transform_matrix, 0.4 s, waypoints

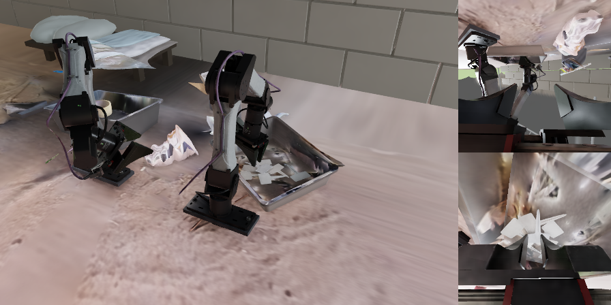R 265 -215 59, -2 14 -99, 98 -19 -5, 28. L 2 35 197, 65 -34 -68, 51 86 6, 87. Camera -699 -635 790, 73 39 -56, 47 -88 -1
right matrix: 0.195 0.981 -0.021 0.265 0.971 -0.190 0.143 -0.215 0.136 -0.048 -0.990 0.059; gripper: 0.028
left matrix: -0.562 0.508 0.652 0.002 0.386 0.859 -0.336 0.035 -0.731 0.063 -0.679 0.197; gripper: 0.087

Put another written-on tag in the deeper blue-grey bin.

right matrix: 0.187 0.981 0.041 0.272 0.973 -0.191 0.127 -0.208 0.133 0.016 -0.991 0.032; gripper: 0.029
